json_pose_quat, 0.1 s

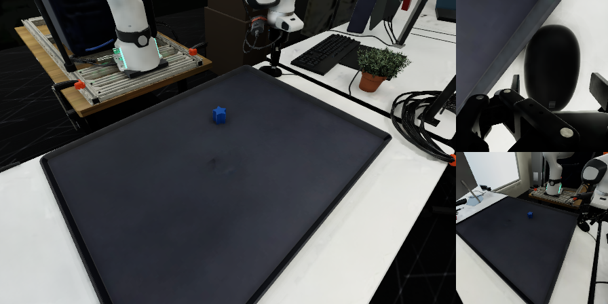R 370 392 25, -1 -1 -100, -64 76 0, 76. Camera 912 -364 469, -50 48 -72, 67 74 3
{"arm": {"position": [0.370, 0.392, 0.025], "rotation": [0.007, 0.343, -0.939, 0.003], "gripper": 0.076}}

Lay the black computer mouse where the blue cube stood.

{"arm": {"position": [0.374, 0.395, 0.018], "rotation": [0.000, 0.341, -0.940, 0.000], "gripper": 0.075}}
